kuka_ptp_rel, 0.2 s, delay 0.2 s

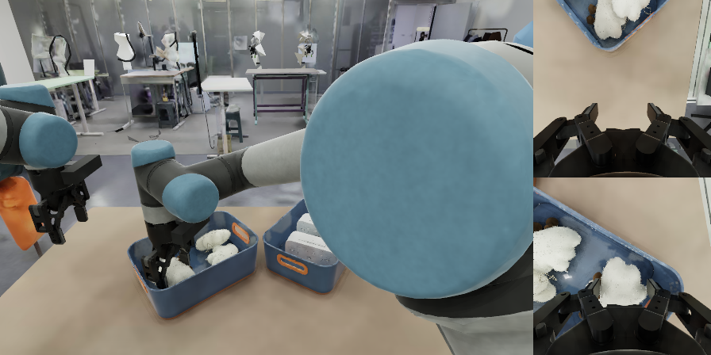R joints -137 -50 75 -116 -90 155, 439 185 75, 0 0 -100, -93 37 0, 69. L joints -197 -90 116 -116 -90 73, 470 408 175, -1 0 -100, -100 1 1, 76. Camera -64 -27 554, 90 1 -43, 1 -100 0

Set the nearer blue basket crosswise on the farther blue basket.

R: PTP_REL {A1 -0.03, A2 -0.87, A3 -0.46, A4 1.32, A5 0.00, A6 -0.11}
R: GRIP(78.4)
L: GRIP(76.2)
